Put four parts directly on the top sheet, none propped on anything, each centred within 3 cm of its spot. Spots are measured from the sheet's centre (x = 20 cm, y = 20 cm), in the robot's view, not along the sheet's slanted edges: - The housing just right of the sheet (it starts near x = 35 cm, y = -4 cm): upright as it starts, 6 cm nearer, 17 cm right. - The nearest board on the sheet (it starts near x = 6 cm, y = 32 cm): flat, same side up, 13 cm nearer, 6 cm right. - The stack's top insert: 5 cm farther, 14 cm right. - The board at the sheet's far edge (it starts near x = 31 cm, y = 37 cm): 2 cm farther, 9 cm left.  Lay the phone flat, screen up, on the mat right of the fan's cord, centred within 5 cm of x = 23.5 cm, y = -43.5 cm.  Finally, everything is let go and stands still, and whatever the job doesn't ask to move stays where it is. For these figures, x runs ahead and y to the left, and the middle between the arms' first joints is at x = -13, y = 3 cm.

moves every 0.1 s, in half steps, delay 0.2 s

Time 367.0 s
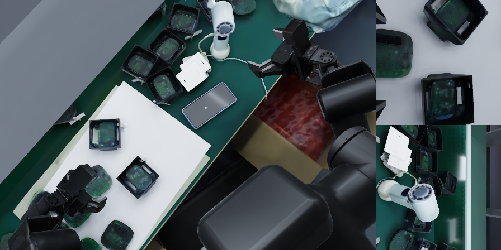C578 R550715349435556551561500579107e617709253 L441748253529591530571501430094e446684156

L551510379494480501500
L546514382494480501500
L538512404497484500500
L533510423497488500500
L521506450497494500500
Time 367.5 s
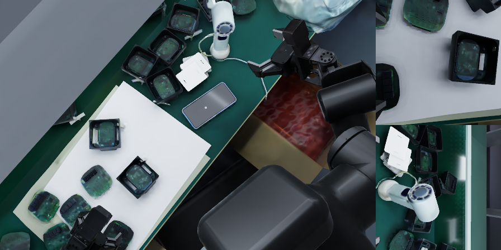C578 R550715349435556551561500579107e617709253 L451749227521592532583501444094e463674133

L516504469
L505500488
L503498497
L500496503
L500496503
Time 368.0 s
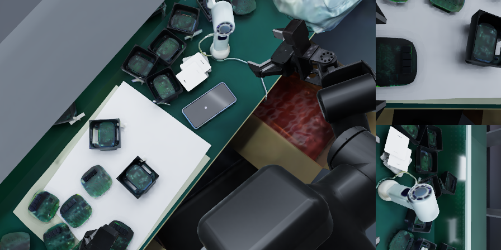C578 R550715349435556551561500579107e617709253 L455750217520593531585500447094e474670126

L500496503
L502498504
L503498503
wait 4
L502520504
L505540507
L506552508
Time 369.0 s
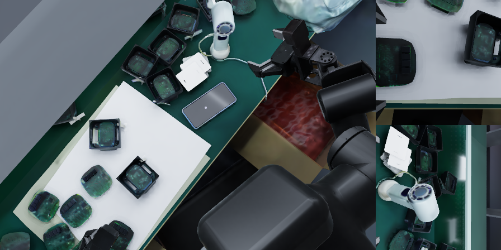C578 R550715349435556551561500579107e617709253 L455750218519593532585500447094e473670127

L508550509
L505538507
L502526504
L500514503500500500472
L500506500500500500472
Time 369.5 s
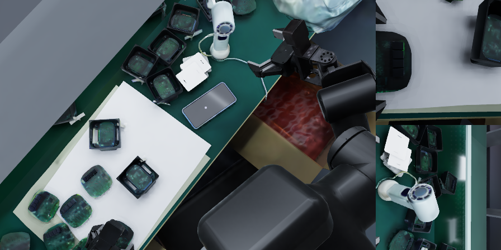C578 R550715349435556551561500579107e617709253 L456760220520593532585500447094e471674129

L498502499500500500480
L498502499500498500491
L498502499500498500491
L498502499500500500491
L498490499
L498480499
L503464503
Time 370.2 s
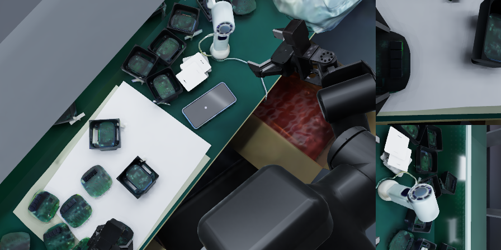C578 R550715349435556551561500579107e617709253 L456761220520593532585500447076e471674130

L506454505
L508458506
L506468508
L505484504
L503494503
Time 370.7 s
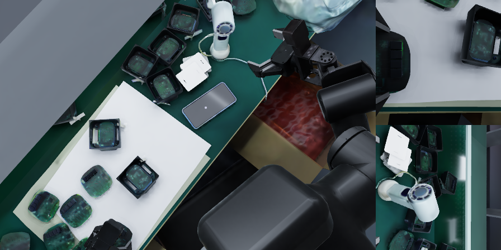C578 R550715349435556551561500579107e617709253 L457753220520593532585500447076e471672128

hold
hold
L519500508500516500490
L537500518500532500490
L549498523500550500490
L552498525500560500490
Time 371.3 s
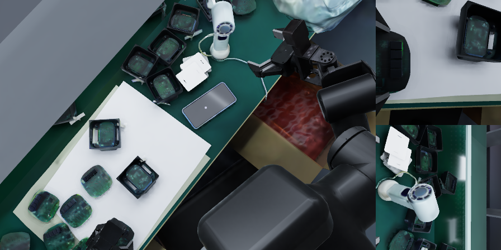C578 R550715349435556551561500579107e617709253 L459752222522593530581500441076e468671130

L546502520500564500490
L541502519500564500490
L537502518499562502490
L536502519499562502490
L535502521499562502490
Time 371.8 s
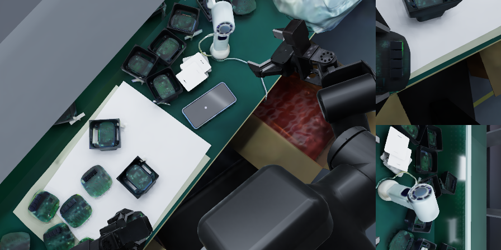C578 R550715349435556551561500579107e617709253 L472751227535592515540500408076e448667140

L534500525502562501490
L536498535504560498490
L533500535503560500490
L532500543503560500490
L533500545503562500490
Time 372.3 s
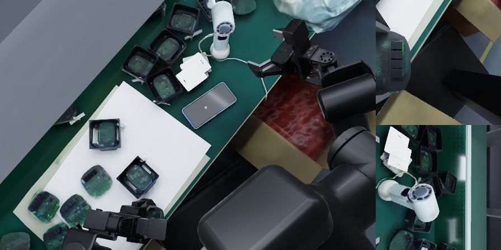C578 R550715349435556551561500579107e617709253 L482752231537593493483499401076e444680155

L531502557503562500490
L531504562502560501490e493544624
L527520561503534500490e490522603
L516534555502512501490
L507540532
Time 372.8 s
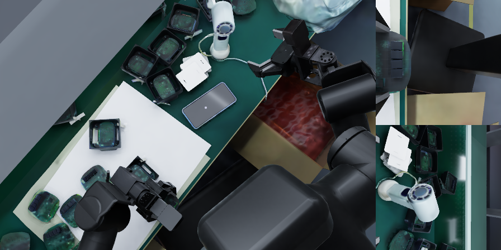C578 R550715349435556551561500579107e617709253 L490752241530592476438500421076e446696176

L503536515
L495528503e480484517
L497520503e475478518
L490510499497500503519
L496504499499500502519
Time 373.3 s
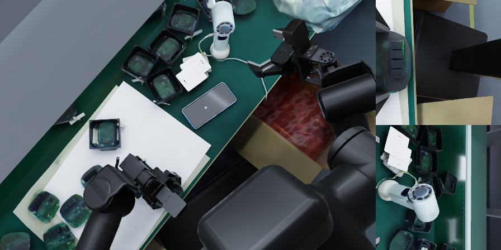C578 R550715349435556551561500579107e617709253 L493761249529593476434501425076e446698187

L498502499500500500516
L498502499500500500505
hold
hold
hold
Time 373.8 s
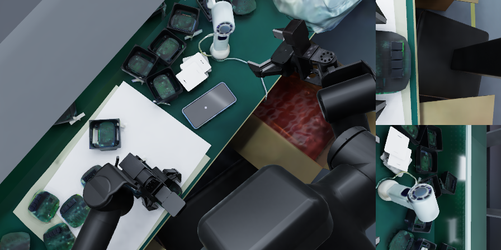C578 R550715349435556551561500579107e618708254 L492761249529593476434500425094e444696188

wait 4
R484506492500494497489 L500482500
R467512480499486494489 L500466500
R438522462499470486492 L499432502
R419530451498456480500 L496408502500496500500e462460499
R409534447499446476500 L477406496503486500500e450440482
R412536450498444475500 L459414487503478500500
R414534457498442475500 L431436471500468500500
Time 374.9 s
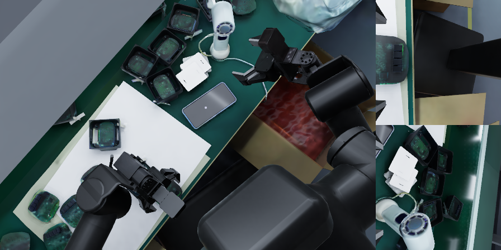C578 R537720341431564534540495591096e622705265 L491747249530592475437500422094e439690185

R416534464501442474500 L409454463501460498500
R415536471501442474500 L392470454498456499500
R414536472501442474500 L389474452497454497500
R409538481501444474500 L393476453497456497500
R406542484502444476500 L395478454497460500500
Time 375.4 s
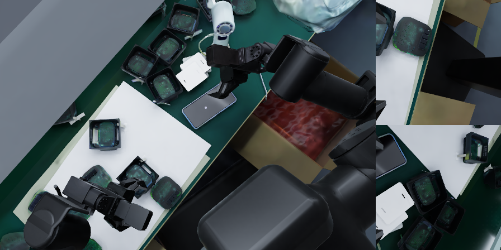C578 R516729330439579498488494599096e619696297 L471734240539591487465502406094e431669168

R417538491501454480500 L416482464497472500500
R427532494502466486500 L432488469497480500500
R450522497502480491500 L457492480500488500500
R467516496501488493500 L470494486499492502500
R484508500501494496500 L490498494
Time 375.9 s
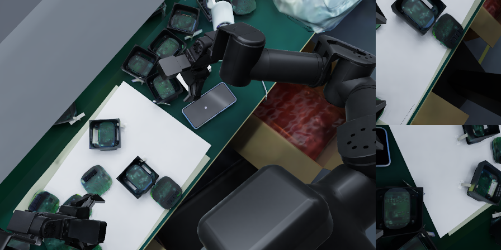C578 R496739326459588477450499587096e598689316 L450730231542591497492501400094e430648156

R493502499
hold
hold
hold
R499518492500504500460
R500538482500510500460
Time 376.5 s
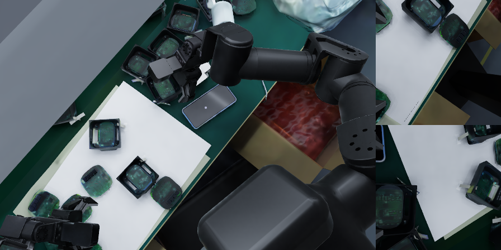C578 R493740326462589476447500585096e593689317 L447729230542591498494500400094e431646155

R501550480498508499460
R500550487497504500469
R503538497500504500481
R504528498500502500490
R500512500500500500461
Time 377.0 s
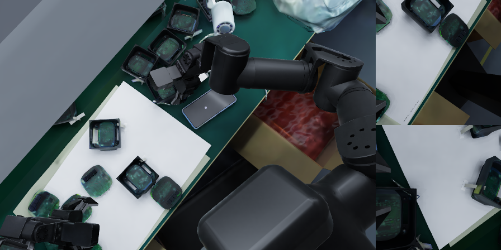C578 R492749323460589478451500587042e593693314 L447729230542591498494500400094e431646155

R502506501500500500463
R500500500500500500476
hold
hold
hold
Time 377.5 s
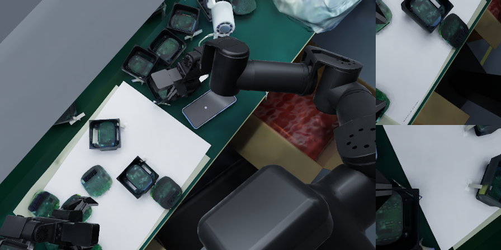C578 R493752323460589478452500587002e593694313 L447729230542591498494500400094e431646155

hold
R500482500
R500464500
R498454496
R499452494
R499470494
R499486502
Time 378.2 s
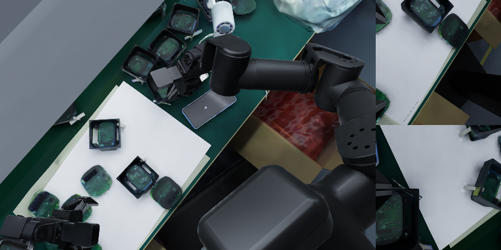C578 R493746322461589478452501588002e593692314 L447729230542591498494500400094e431646155

hold
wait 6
R504500483
R512500463500498500499
R525502427500492500499
R534504403500490500499
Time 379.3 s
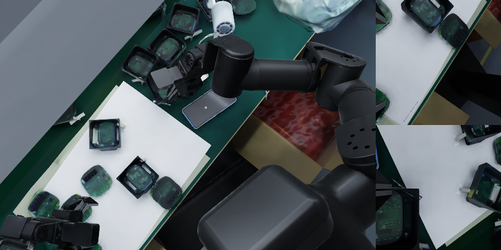C578 R494743320460589478452500588002e595692314 L447729230542591498494500400094e431646155

R540504377497486500499
R542504371498484499499
R544506370498484499499
R544506372498486499499
R536516397498490499499
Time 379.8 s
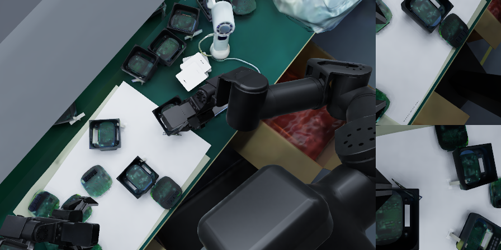C578 R502743295462589475444499583002e601695309 L447729230542591498494500400094e431646155

R528526417497490500499
R517532452497494500499
R510534475
R505530494
R503524497
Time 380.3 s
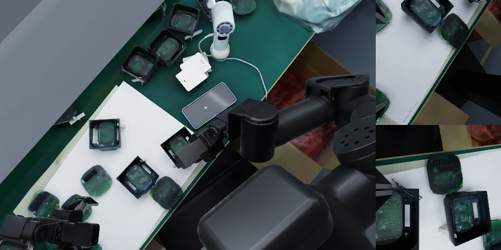C578 R509747275464589472438499578002e605699304 L447729230542591498494500400094e431646155

R501512498500500497529
R501506498500500497529
R501502496500500500522
R501502498500500500506
hold
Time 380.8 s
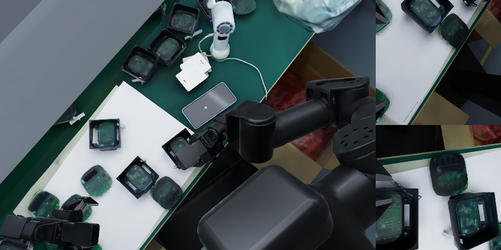C578 R509751275464589472438500578026e605699303 L447729230542591498494500400094e431646155

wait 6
R501482498
R500464500
R496444515502512504540
R496436530502526507540
R494450557501542511540
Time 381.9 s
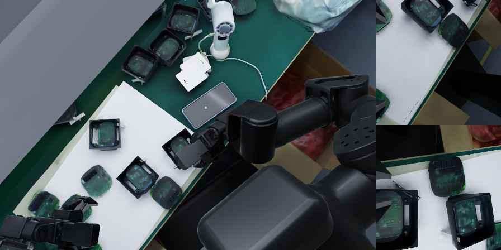C578 R510747275465589472439501579035e605699303 L447729230542591498494500400094e431646155

R494472579501552511536
R502492582499558510525
R500498578500560513513
R502504572498560512500
R505506569498560509500
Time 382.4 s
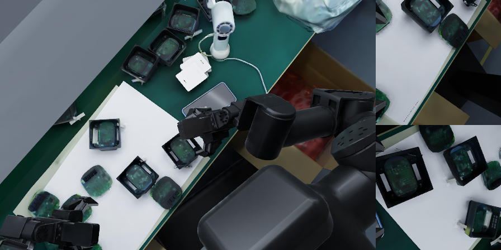C578 R508738293449586492476495597094e607705292 L447729230542591498494500400094e431646155

R506510562496560507500e451542371
R503512562497560510500
R505510569498560512500
R507508573498560512500
R506510578498560512500
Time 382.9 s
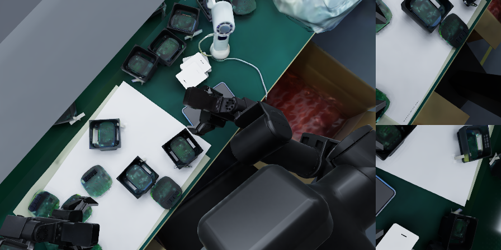C578 R508739312444580522529494596096e598714264 L447729230542591498494500400094e431646155

R506510583499562510500
R509506583501552508500
R511500590501552508500e494502545
R512498580502544507500e494502539
R515498570501536506500e494502532
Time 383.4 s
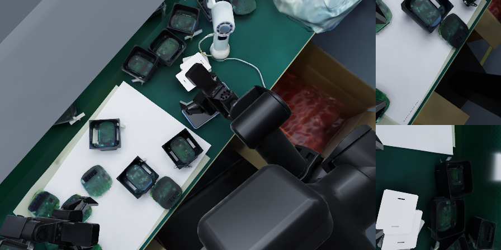C578 R508741327452576544566498575096e587716255 L447729230542591498494500400094e431646155

R514498546500522503500
R512500520500508500500
R503500503
hold
hold
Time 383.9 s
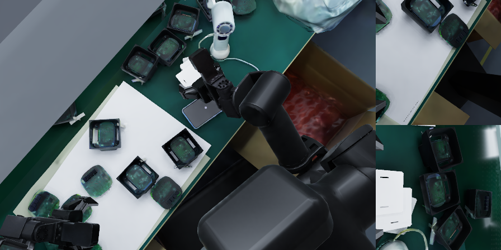C578 R509741337458574552578500563096e587716260 L447729230542591498494500400094e431646155

hold
R498516509495500496490
R494534516492500494490
R489542522491500492492
R488544521489500491500
R489534517492500494500e495496540
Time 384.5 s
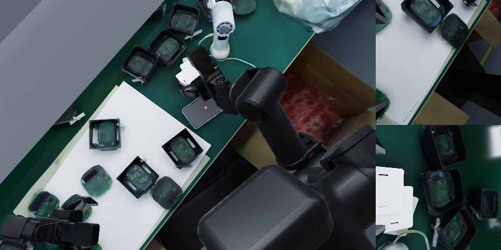C578 R508746339460577550578500562087e585716262 L447729230542591498494500400094e431646155

R490524512e510498535
R500520516
R496514505
R497506500500500500483
R497502500500500500483e507498511
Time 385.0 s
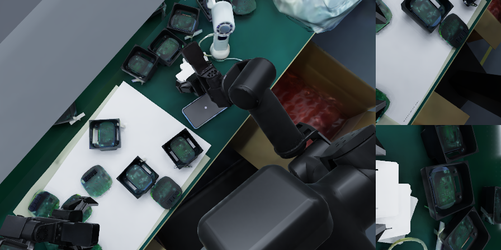C578 R506753343463581546578500562086e584715269 L447729230542591498494500400094e431646155

R498502499500500500487e508498509
R503506497498498499494
R503506497498500499494
R503506497498500499494
R501488496500500500504
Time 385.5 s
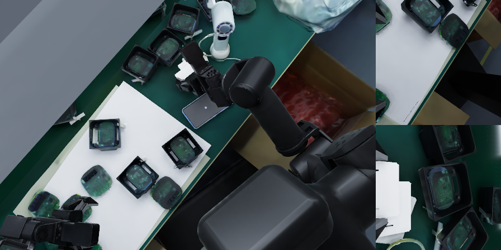C578 R506752343463580547578500562075e585715270 L447729230542591498494500400094e431646155

R501470496
R495456496506500505500
R490448499511500509500e516500506
R494470495506500505500e516500508
R500490500
